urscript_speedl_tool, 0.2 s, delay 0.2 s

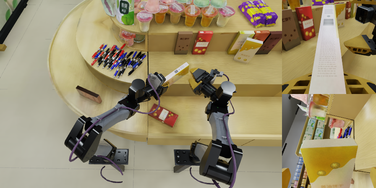R 236 666 491, -61 1 79, 19 97 13, 93. L 108 687 469, 83 9 55, 55 5 -83, 19. Camera 944, -2 86 51, 100 2 0

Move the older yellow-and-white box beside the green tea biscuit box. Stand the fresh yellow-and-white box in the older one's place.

speedl(in_tool([0.000, 0.000, 0.000, 0.00, 0.00, 0.00]), a=5) # right
rq_move(0) # right
speedl(in_tool([0.000, 0.000, 0.000, 0.00, 0.00, 0.00]), a=5) # left
rq_move(255) # left
